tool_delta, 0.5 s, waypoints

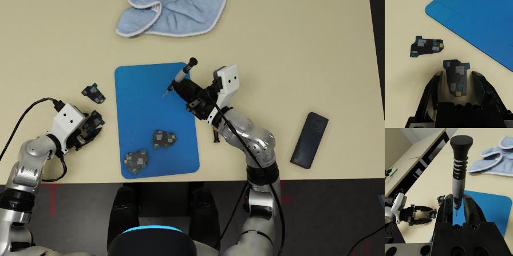R 34 688 226, -69 28 67, 70 48 53, 14. L -181 845 164, 54 65 54, 71 -1 -70, 45. Camera 855, 9 98 18, 100 -9 0

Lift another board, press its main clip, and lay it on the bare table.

R500500499499500500486 L517511490497499502501
